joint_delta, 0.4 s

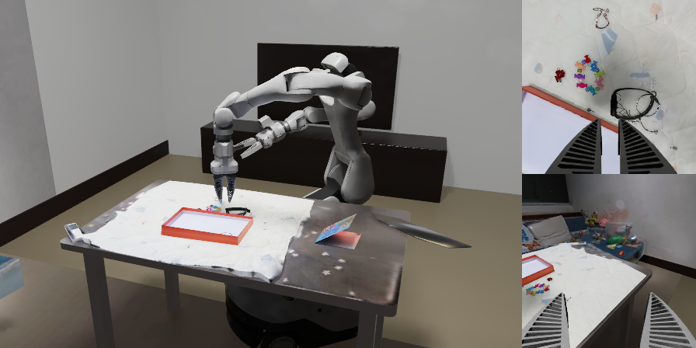R joints -144 3 8 -167 5 -25 7, 354 -244 157, 93 4 -37, 3 -100 -1, 119. L joints -39 26 122 -95 -42 46 -55, 516 99 81, 1 1 -100, -99 16 0, 26. Camera 955 1754 808, -32 -88 -34, -94 34 0

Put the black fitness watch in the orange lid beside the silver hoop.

L527482489496487524529502
